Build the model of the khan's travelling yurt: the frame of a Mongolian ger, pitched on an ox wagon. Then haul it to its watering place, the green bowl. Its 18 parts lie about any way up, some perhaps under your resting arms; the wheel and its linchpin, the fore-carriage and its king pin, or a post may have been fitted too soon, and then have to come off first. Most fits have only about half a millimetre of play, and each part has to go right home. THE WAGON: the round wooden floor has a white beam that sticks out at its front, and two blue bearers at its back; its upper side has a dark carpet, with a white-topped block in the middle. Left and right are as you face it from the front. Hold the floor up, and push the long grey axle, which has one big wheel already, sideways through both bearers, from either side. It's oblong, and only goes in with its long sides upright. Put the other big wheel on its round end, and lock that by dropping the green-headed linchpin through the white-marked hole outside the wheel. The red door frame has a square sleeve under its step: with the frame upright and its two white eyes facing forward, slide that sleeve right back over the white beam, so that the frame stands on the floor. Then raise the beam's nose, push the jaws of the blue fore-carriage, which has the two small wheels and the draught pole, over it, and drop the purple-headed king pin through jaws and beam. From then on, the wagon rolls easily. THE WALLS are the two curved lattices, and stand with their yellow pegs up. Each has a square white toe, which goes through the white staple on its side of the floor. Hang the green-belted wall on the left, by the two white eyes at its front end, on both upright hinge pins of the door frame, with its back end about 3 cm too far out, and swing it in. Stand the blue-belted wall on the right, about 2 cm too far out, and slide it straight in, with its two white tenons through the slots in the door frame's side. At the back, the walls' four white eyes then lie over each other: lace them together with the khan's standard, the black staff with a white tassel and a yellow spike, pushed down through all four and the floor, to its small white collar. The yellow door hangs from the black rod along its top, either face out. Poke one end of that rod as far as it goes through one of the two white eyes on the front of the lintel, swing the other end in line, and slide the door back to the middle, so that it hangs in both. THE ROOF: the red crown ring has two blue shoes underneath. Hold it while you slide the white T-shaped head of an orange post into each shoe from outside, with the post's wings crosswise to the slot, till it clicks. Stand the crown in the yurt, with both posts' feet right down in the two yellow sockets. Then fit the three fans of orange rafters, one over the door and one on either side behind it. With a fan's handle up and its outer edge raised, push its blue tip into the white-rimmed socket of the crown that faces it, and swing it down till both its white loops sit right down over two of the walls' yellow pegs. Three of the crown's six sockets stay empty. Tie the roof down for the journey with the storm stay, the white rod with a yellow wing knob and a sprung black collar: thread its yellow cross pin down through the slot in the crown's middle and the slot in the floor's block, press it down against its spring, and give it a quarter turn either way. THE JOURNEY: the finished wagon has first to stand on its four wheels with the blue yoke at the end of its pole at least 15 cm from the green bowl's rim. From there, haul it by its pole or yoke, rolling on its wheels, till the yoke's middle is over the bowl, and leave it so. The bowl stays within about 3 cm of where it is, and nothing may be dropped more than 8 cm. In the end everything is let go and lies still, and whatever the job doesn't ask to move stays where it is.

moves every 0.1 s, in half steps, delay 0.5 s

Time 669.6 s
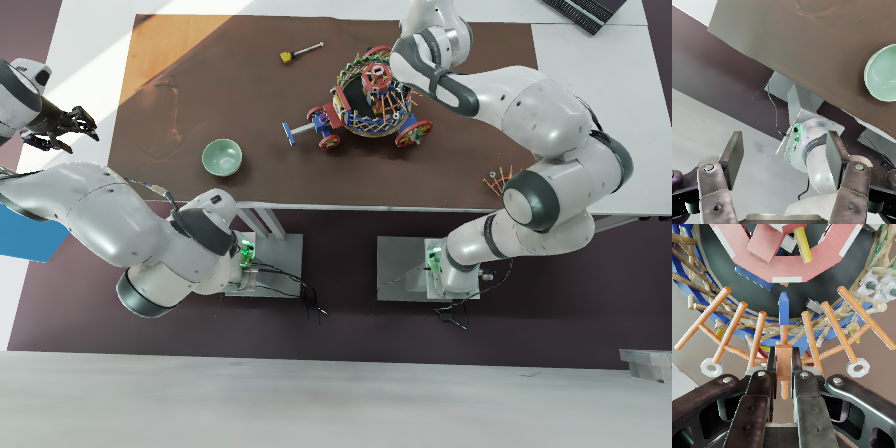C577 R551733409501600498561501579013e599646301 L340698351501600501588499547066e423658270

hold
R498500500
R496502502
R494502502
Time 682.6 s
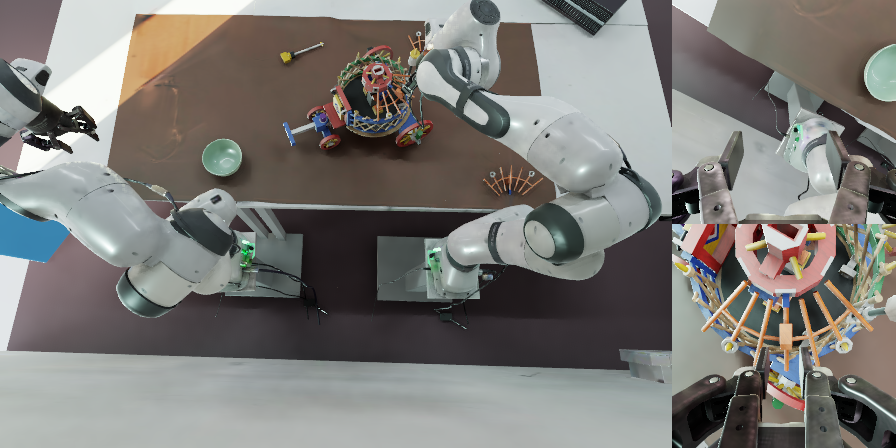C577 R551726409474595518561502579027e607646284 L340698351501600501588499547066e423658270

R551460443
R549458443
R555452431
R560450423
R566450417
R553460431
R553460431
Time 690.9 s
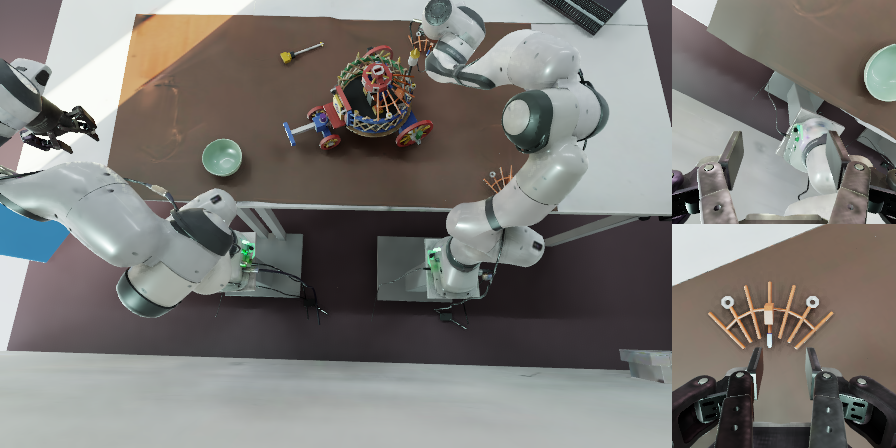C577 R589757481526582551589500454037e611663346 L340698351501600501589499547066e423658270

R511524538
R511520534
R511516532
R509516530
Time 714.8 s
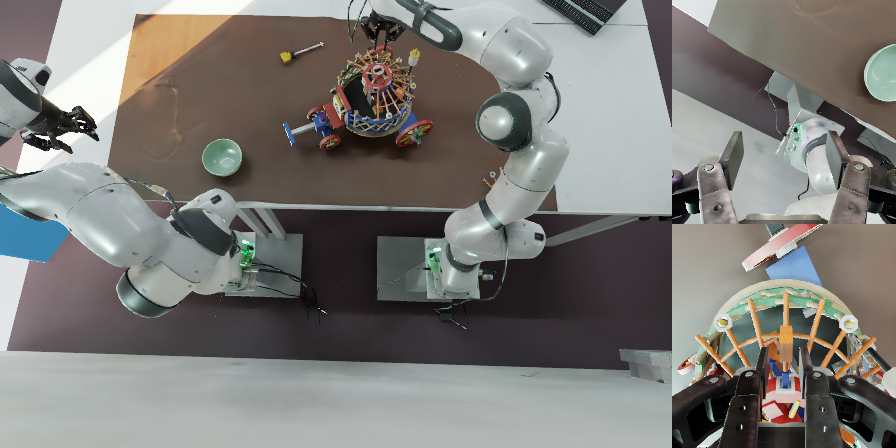C577 R533727447499600494599500488026e596667351 L340698351501600501588499547066e423658270

R502488498
R502492498
R502496498
hold
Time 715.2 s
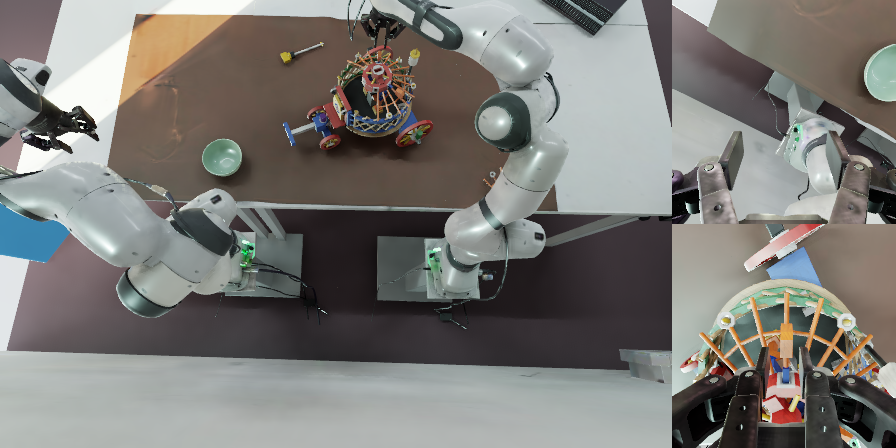C577 R533726447499600494599500488026e596667351 L340698351501600501588499547066e423658270

hold
hold
hold
R508460494498500500500
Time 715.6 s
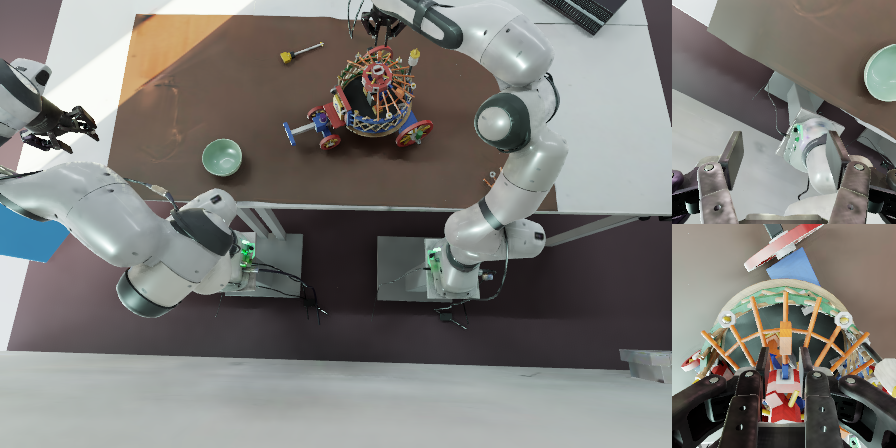C577 R533724447500600495599500488026e596666350 L340698351501600501588499547066e423658270

R516418490496500500500
R538398479490500502500
R557394469486500502500
R571426463484498504500
R579458464482498504500
R581484464480498504500
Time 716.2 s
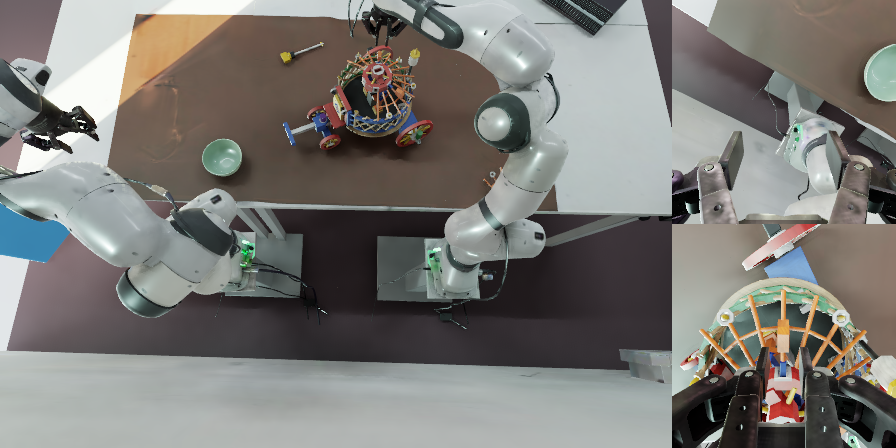C577 R535719446500600493599499488026e595666350 L340698351501600501588499547066e423658270

R587500460480500504500
R587510456480500502500
R591516452480500500500
R567518459486500498500
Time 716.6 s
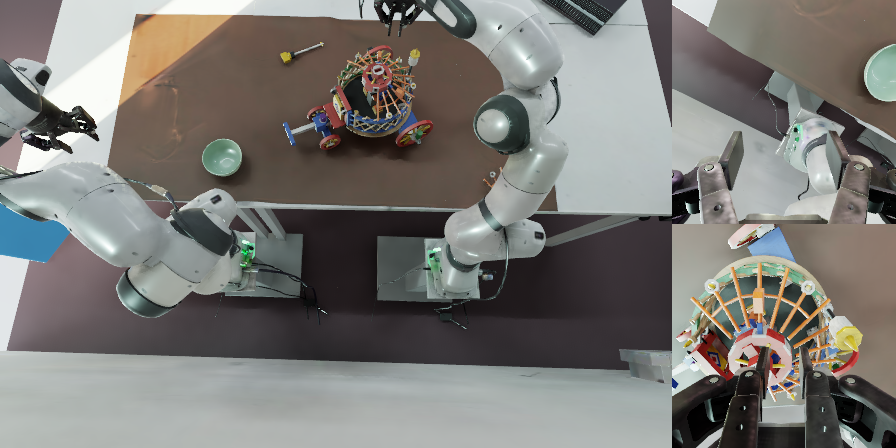C577 R543707440500599486599499490026e596665349 L340698351501600501588499547066e423658270

R567522457486498498500
R571524453484498498500
R583528446482498498500
R567524457486500498500
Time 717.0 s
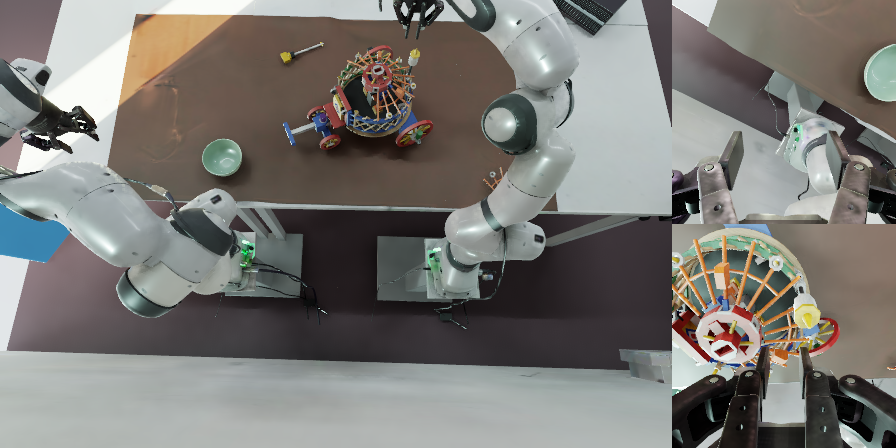C577 R557706434497596474600500490026e601663346 L340698351501600501588499547066e423658270

R569526457486500498500
R571530453484498498500
R579534446482498498500
R563528457486500498500
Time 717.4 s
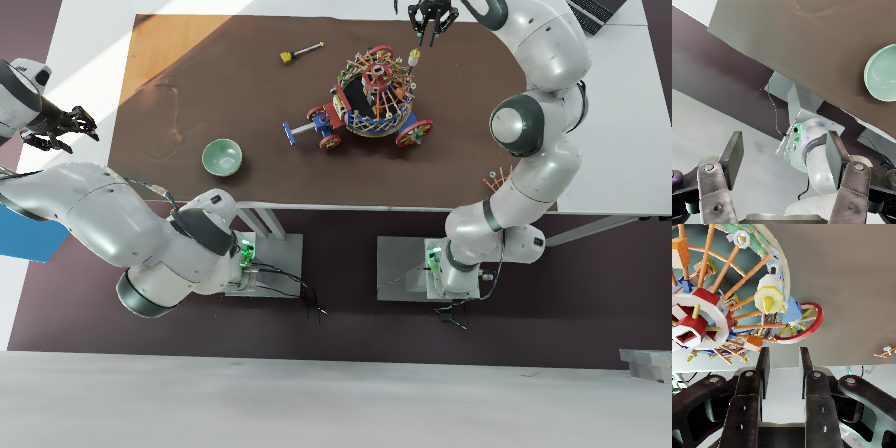C577 R566708428497594466600500492026e604660343 L340698351501600501588499547066e423658270

R565530455486500498500
R567532451486498498500
R577536446482498498500
R561528455486498498500
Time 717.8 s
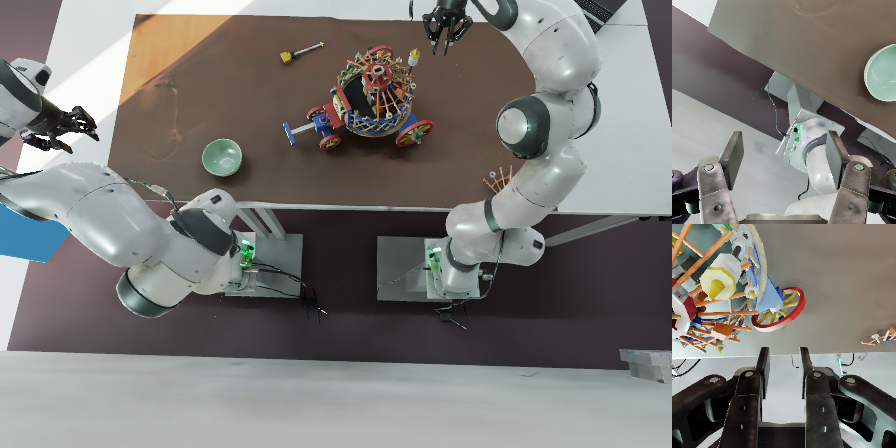C577 R576711423497591458600500493026e607659341 L340698351501600501588499547066e423658270

R563530455486500500500
R565532453486498500500
R575536445482498500500
R557530455486500498500
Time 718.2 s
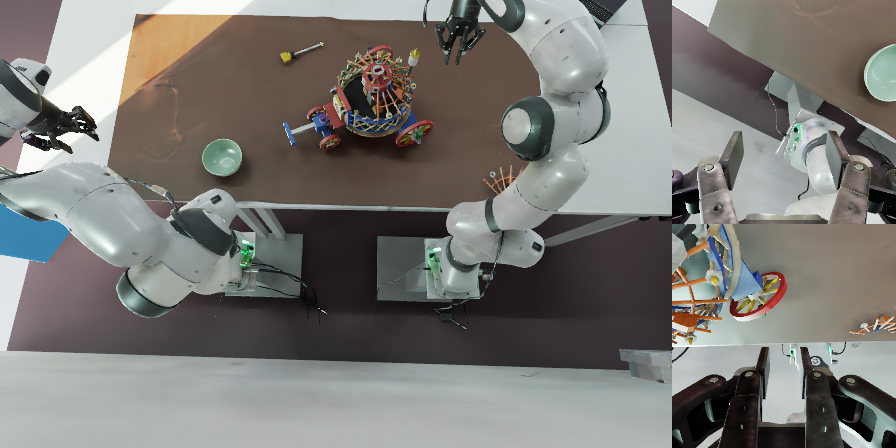C577 R586715418498587451600499494026e609657338 L340698351501600501588499547066e423658270

R561532455486500498500
R563534453486498498500
R575538445484496498500
R563532455488496496500
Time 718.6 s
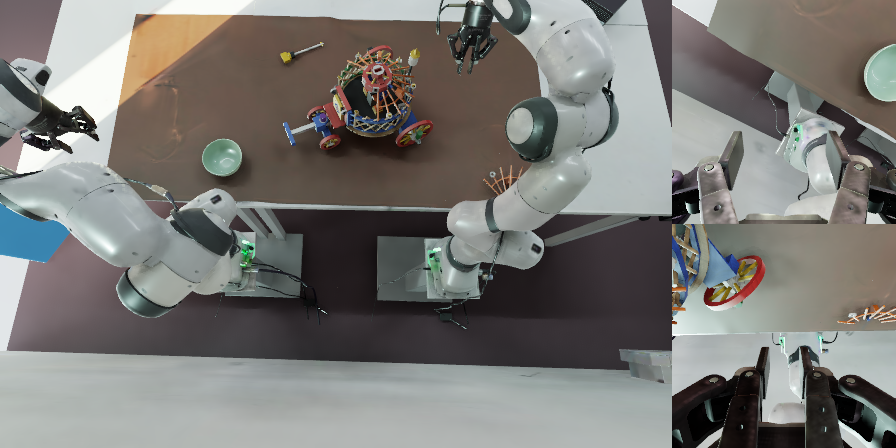C577 R594718413497584445600500495026e611657337 L340698351501600501588499547066e423658270

R567534455486496496500
R573536453484494494500
R583542448482494494500
R569534459488494494500
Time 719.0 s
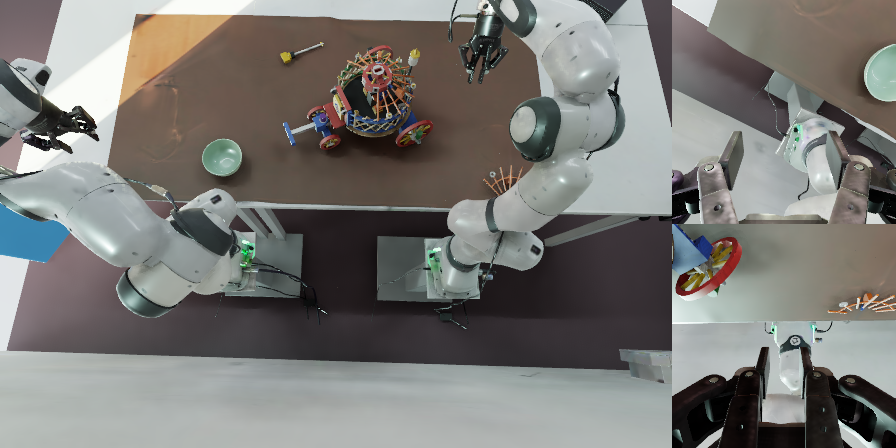C577 R602722408496579439600501494026e613656336 L340698351501600501588499547066e423658270

R571540459486494494500
R573542457486492494500
R583548454482492494500
R565540463486492494500
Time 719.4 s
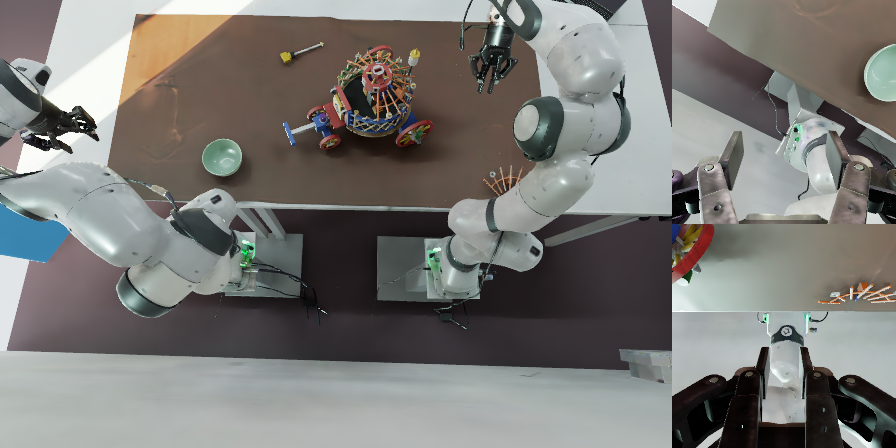C577 R611726402495574433600502494026e615656335 L340698351501600501588499547066e423658270

R567546463486494494500
R569552465484492494500
R579560462482492496500
R563552473486492496500
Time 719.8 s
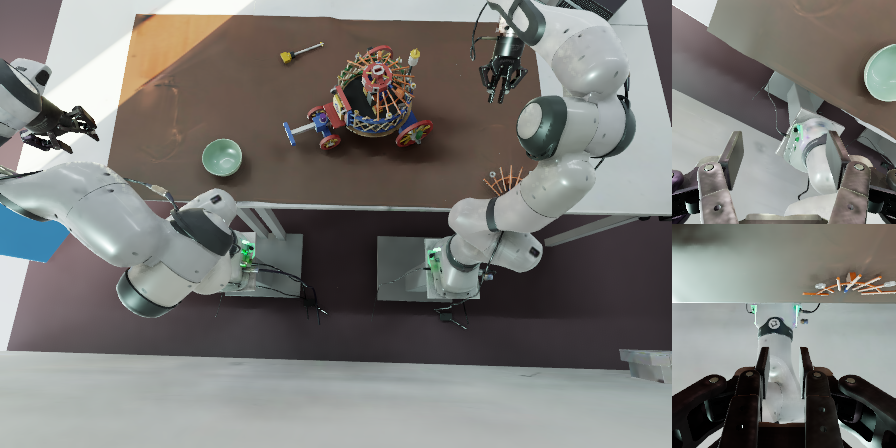C577 R621731395495568427600502495026e617656334 L340698351501600501588499547066e423658270

R563560473486492498500
R565566473486492496500
R573574469484492496500
R573586471486492498500
